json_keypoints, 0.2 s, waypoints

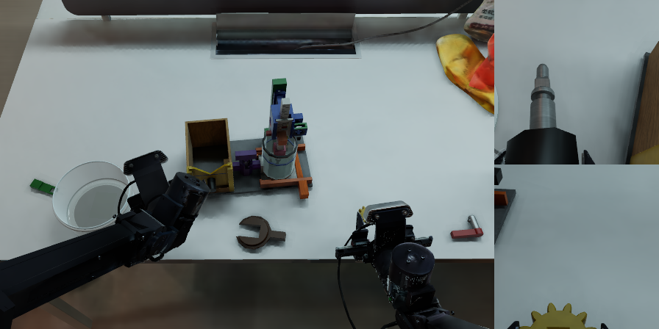R 357 -215 71, 92 17 -37, 18 -98 0, 39. L 382 195 91, 71 33 -62, 47 -88 7, 33. Camera -4 -5 852, 51 4 -86, 6 -100 0
{"right": {"points": [247.6, -235.5, 114.5, 352.2, -186.4, 70.7, 362.7, -244.2, 70.4]}, "left": {"points": [296.0, 156.2, 165.7, 394.1, 171.9, 93.3, 369.2, 219.1, 89.5]}}

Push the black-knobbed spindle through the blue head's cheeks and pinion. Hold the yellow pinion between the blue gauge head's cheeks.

{"right": {"points": [248.8, -234.5, 116.7, 356.8, -204.9, 72.3, 360.3, -224.6, 72.3]}, "left": {"points": [294.5, 157.6, 166.8, 385.4, 188.7, 94.3, 375.5, 207.1, 92.7]}}
